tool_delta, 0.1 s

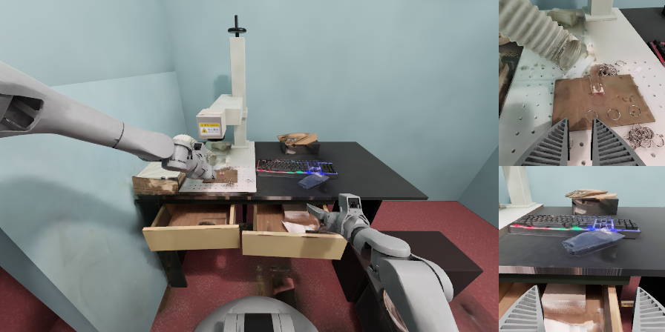R 297 501 544, 0 41 91, 100 0 0, 119. L -184 464 705, 8 70 71, 99 0 -11, 30. Base. Camera 510, 0 50 87, 100 0 0

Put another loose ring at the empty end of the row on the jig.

R500500500500500500500 L496496496501500499502 B500500500
